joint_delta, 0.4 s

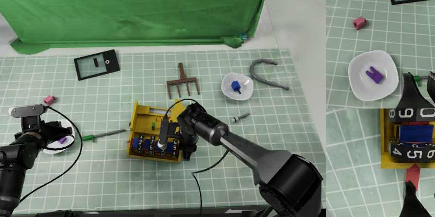R joints 41 101 -70 0 65 -38, 239 -83 87, -1 -4 -100, 99 -13 -1, 31. L joints 7 54 -41 0 41 0, 264 325 197, 64 8 -76, 12 -99 0, 23. Camera -1 -1 860, 44 0 -90, 0 -100 0

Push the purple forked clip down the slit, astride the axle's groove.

R500500499500508501501 L500500500500500500499
